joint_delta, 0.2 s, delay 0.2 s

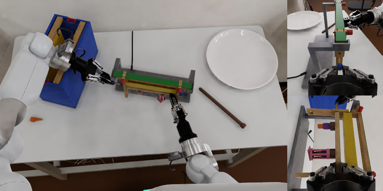R joints -60 62 -14 83 -59 -19 32, 533 -84 137, 95 29 7, -8 2 100, 14. L joints -4 -63 44 -31 -33 -21 86, 582 138 141, -17 -74 -65, -98 22 1, 14. Camera 108 26 1081, 40 -1 -91, -2 -100 0

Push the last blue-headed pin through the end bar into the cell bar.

R500500500500500500500486 L505514501465501522478486
